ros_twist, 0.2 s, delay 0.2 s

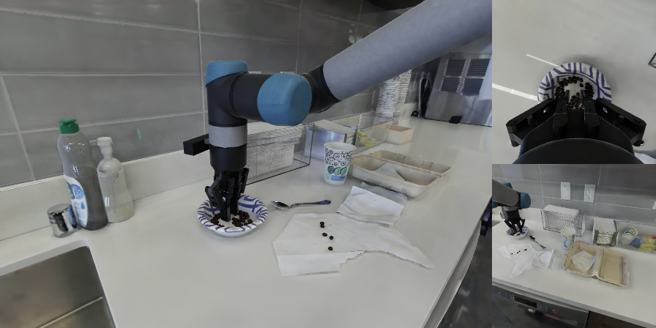R 615 234 32, 0 0 -100, 39 -92 0, 25. Camera 225 489 322, 74 -57 -36, -61 -80 1

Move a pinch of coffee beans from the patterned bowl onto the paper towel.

twist: {linear: {x: -0.001, y: 0.000, z: -0.009}, angular: {x: 0.00, y: 0.00, z: 0.00}}
gripper: {position: 0.025}
